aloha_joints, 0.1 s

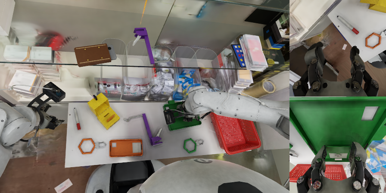R joints -7 -51 -25 -95 -38 -28 63, 355 -214 21, 2 -14 -99, 99 16 0, 58. L joints 108 -31 -101 -112 34 -25 -62, 324 384 126, 29 -23 -93, -62 -79 0, 62. Camera 139 197 855, 34 -23 -91, -7 -97 22
[1.882, -0.548, -1.758, -1.960, 0.600, -0.443, -1.074, 0.51, -0.129, -0.893, -0.433, -1.656, -0.670, -0.486, 1.106, 0.48]

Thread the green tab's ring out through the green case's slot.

[1.882, -0.548, -1.758, -1.960, 0.600, -0.443, -1.074, 0.52, -0.132, -0.886, -0.434, -1.652, -0.678, -0.492, 1.100, 0.46]
